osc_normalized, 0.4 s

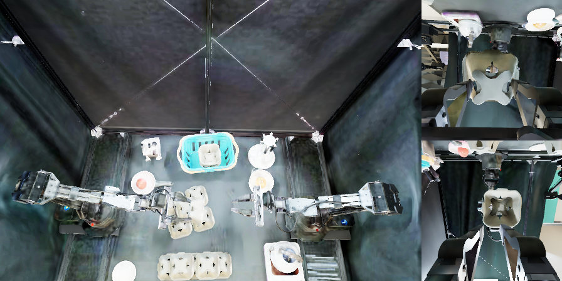R 0 -110 248, 0 100 -3, -100 0 0, 23. L -24 60 250, -5 -98 -19, 100 -4 -7, 55. Camera -223 -3 1254, 44 -1 -90, 2 -100 2

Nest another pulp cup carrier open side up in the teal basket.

[0.002, 0.468, 0.006, 0.000, 0.000, 0.000, 0.27, 0.093, -0.001, 0.026, -0.233, -0.059, 0.054, 0.29]
